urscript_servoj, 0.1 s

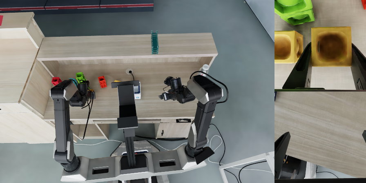R joints 14 95 -26 -30 -2 -1, 326 -256 140, 54 18 -82, 22 -97 -6, 106. L joints -9 127 -45 -48 4 -1, 447 274 41, 65 -6 -76, -10 -99 0, 44. Camera -190 -30 1108, 50 -3 -87, -10 -99 -2
servoj([0.2466, 1.6582, -0.4520, -0.5294, -0.0298, -0.0201]) # right
rq_move(0) # right
servoj([-0.1550, 2.2144, -0.7916, -0.8315, 0.0742, -0.0192]) # left
rq_move(149) # left

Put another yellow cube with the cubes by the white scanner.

servoj([-0.1500, 2.2423, -0.7939, -0.8552, 0.0673, -0.0135]) # left
rq_move(182) # left
